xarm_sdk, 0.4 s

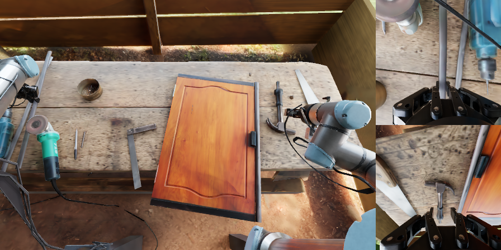R 554 -459 137, 49 -8 -87, 16 99 0, 49. L 691 734 53, -1 0 -100, -11 99 0, 22. Camera 173 1 820, 44 -2 -90, -1 -100 1
right.set_servo_cartesian([554.0, -459.5, 137.4, 179.8, 30.0, 170.8])
right.set_gripper_position(474)
left.set_servo_cartesian([690.7, 733.9, 53.1, 179.9, -0.4, -173.7])
left.set_gripper_position(209)

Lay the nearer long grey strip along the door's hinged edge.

right.set_servo_cartesian([554.1, -459.5, 137.5, 179.8, 30.1, 170.8])
right.set_gripper_position(470)
left.set_servo_cartesian([692.0, 734.5, 141.8, 179.7, 0.1, -173.7])
left.set_gripper_position(0)
